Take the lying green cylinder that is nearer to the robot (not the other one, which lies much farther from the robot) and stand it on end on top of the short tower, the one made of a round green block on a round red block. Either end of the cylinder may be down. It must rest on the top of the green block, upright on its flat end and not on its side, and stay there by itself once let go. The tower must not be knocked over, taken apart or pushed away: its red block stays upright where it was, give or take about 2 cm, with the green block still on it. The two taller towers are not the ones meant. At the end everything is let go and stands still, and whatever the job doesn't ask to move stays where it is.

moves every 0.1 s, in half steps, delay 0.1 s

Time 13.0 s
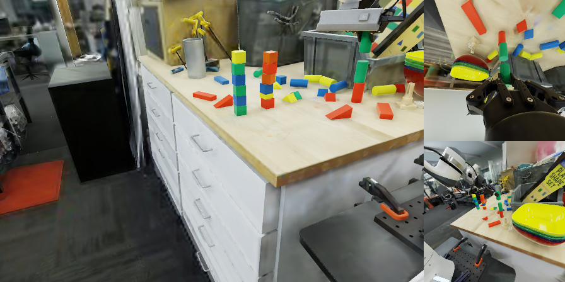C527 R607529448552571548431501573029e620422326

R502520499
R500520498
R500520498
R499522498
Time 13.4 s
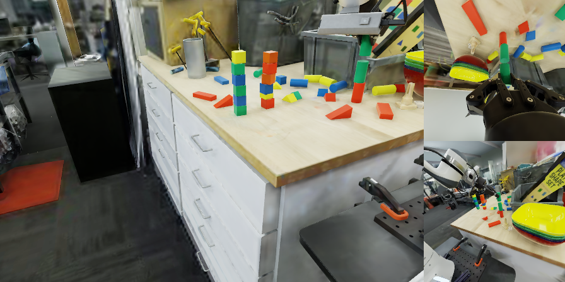C527 R607531448552571548431502572029e619421327

R500524498
R499518498
R499512498
R499508498
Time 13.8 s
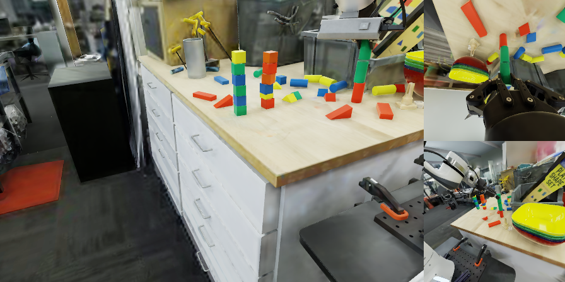C527 R607534448552571548431502572029e619421329

R499504498
hold
hold
hold
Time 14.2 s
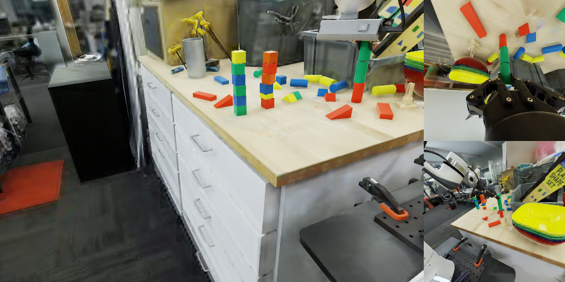C527 R607534448552571548431501572029e619421329

hold
hold
hold
hold
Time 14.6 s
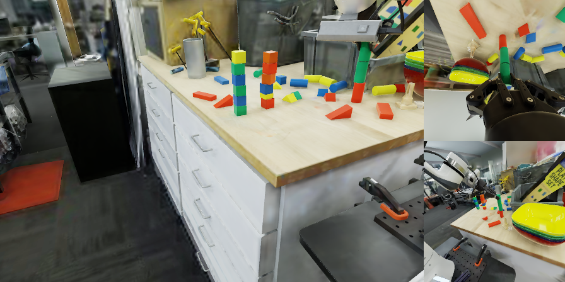C527 R607534448552571548432500573029e619421329

R500500500500500500522
R500500500500498500522
R500500500500500500522
R500500500500500500514
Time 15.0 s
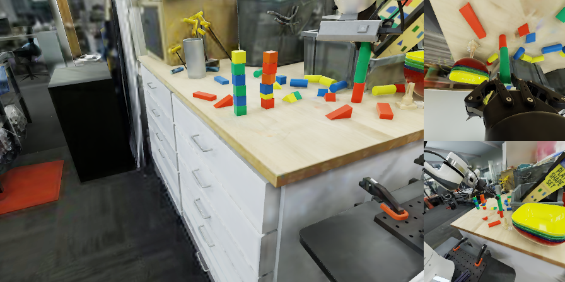C527 R607534448552571548431500573042e619421329

hold
hold
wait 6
R494488492500500500508
R485478486500500500508
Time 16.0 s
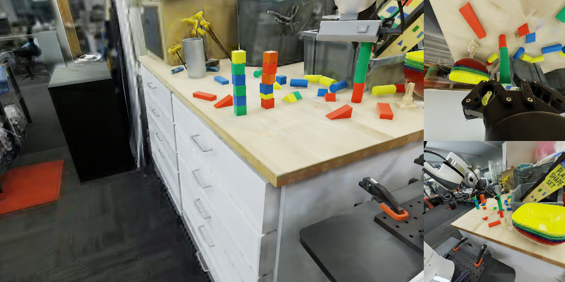C527 R607534448552571549431500573052e619421329

R468450470500500500522
R456424454500500500515
R454402445499500498527
R457388442499500498517
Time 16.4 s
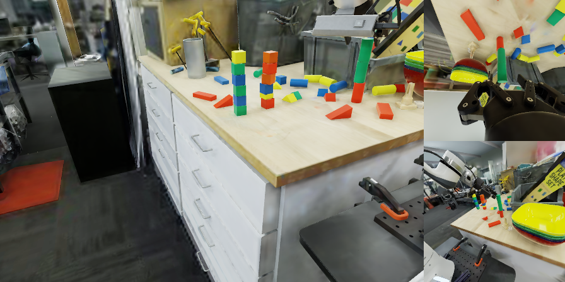C527 R602530446551571549431499573073e620422325

R474414455499500498514
R489444469497500497507
R501472480
R506492485493502496500
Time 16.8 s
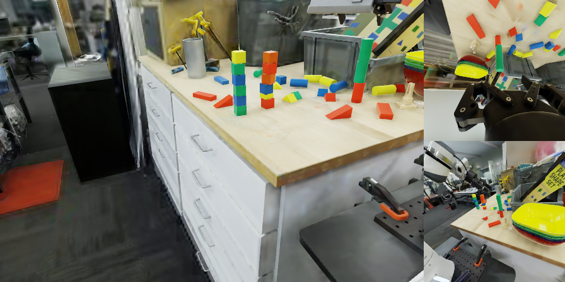C527 R597518441550570551431497572088e623422316

R505498487493502496500
R503498486495502497500
R500496490
R498494493
